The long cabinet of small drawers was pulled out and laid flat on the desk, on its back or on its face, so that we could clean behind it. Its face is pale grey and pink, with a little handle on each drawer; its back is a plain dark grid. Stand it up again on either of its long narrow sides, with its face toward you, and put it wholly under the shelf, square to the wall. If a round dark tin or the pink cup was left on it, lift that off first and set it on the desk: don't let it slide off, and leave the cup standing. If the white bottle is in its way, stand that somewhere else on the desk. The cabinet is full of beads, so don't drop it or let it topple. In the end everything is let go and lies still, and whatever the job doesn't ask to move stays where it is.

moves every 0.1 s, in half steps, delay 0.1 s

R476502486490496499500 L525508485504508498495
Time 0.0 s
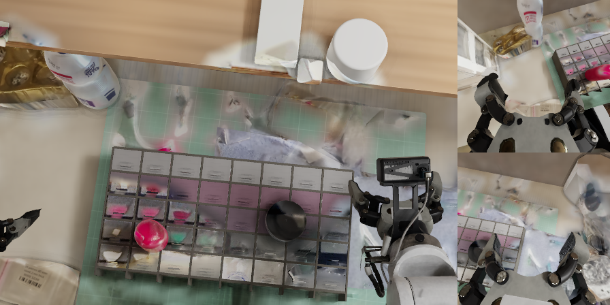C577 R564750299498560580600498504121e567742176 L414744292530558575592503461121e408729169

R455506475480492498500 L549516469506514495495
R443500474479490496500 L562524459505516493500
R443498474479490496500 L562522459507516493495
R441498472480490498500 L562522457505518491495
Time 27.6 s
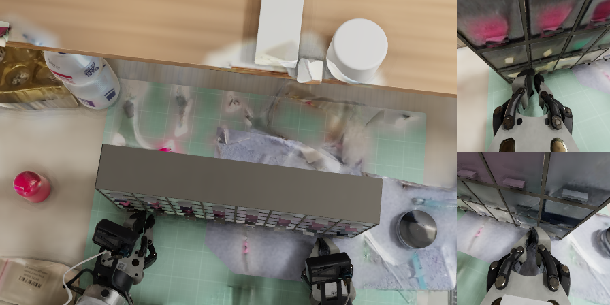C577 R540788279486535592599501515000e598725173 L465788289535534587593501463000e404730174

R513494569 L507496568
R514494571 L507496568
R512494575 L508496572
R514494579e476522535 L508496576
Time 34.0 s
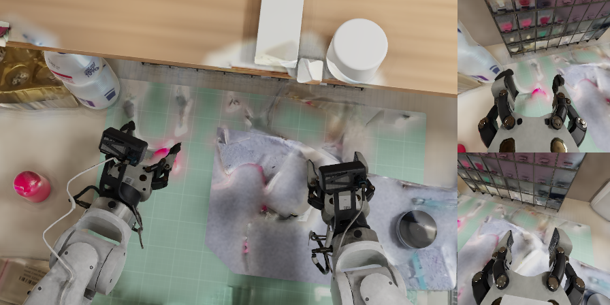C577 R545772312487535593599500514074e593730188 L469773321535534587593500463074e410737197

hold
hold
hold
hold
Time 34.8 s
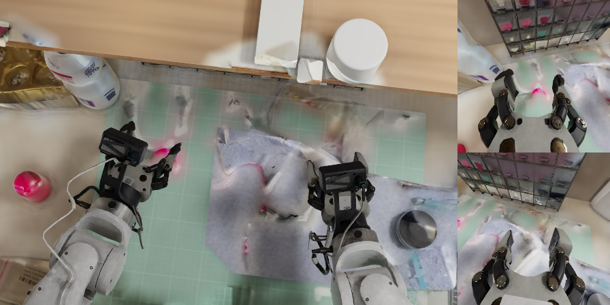C577 R545773312487535593599500514074e593730187 L469773321535534587593500463074e410737197

hold
hold
hold
hold
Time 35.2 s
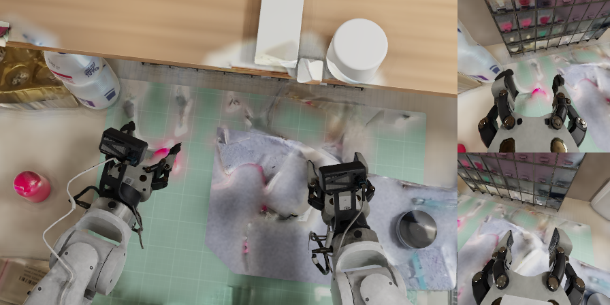C577 R545773312487535593599500514074e593730187 L469773321535534587593500463074e410737197

done
